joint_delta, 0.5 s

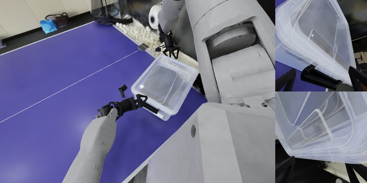R joints 39 -114 55 73 -73 10 73, 36 -765 176, -44 51 -74, 34 -67 -66, 90. L joints 53 2 -97 -86 91 40 17, 209 -385 175, -60 -68 -41, -64 11 76, 90. Torso joints -255. Base. Head -80 56. Camera 168 -49 775, 9 -54 -84, -99 -17 0

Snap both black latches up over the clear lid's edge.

R483522491494526483512499 L482494497515486502507499 B500500500
